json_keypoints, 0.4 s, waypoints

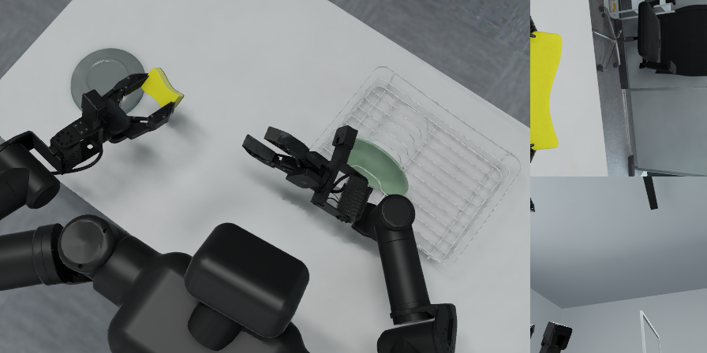R 330 158 323, -13 86 49, -17 47 -87, 84. L 338 403 205, 93 -22 -29, -24 -97 -2, 78. Camera 26 -74 1433, 22 15 -96, 56 -83 0
{"right": {"points": [345.0, 55.1, 263.8, 338.5, 133.9, 367.9, 321.0, 182.8, 278.1]}, "left": {"points": [226.7, 429.3, 239.9, 326.7, 355.0, 204.0, 350.0, 450.1, 206.0]}}

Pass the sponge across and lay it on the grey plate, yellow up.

{"right": {"points": [344.7, 48.3, 266.2, 337.6, 127.3, 370.1, 320.1, 176.0, 279.9]}, "left": {"points": [232.3, 474.9, 218.4, 334.6, 414.7, 171.2, 348.1, 501.3, 171.4]}}
